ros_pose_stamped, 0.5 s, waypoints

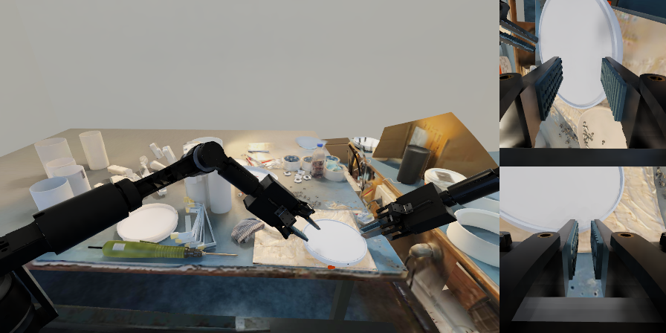R 633 -339 53, 35 55 -76, 94 -18 30, 11. L 605 -161 82, 14 -69 -71, -18 68 -71, 36. Base. Camera 100 0 521, 90 0 -44, 0 -100 0
right_pose: {position: {x: 0.6330, y: -0.3388, z: 0.0526}, orientation: {x: -0.690, y: -0.634, z: -0.336, w: 0.093}}
right_gripper: {position: 0.0115}
left_pose: {position: {x: 0.6047, y: -0.1609, z: 0.0816}, orientation: {x: -0.113, y: 0.916, z: -0.383, w: 0.031}}
left_gripper: {position: 0.0361}
base: {forward: 0.0000, left: 0.0000, turn_left: 0.000}

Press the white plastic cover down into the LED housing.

right_pose: {position: {x: 0.6330, y: -0.3388, z: 0.0525}, orientation: {x: -0.690, y: -0.634, z: -0.337, w: 0.093}}
right_gripper: {position: 0.0131}
left_pose: {position: {x: 0.6059, y: -0.1654, z: 0.0799}, orientation: {x: -0.113, y: 0.916, z: -0.383, w: 0.030}}
left_gripper: {position: 0.0386}
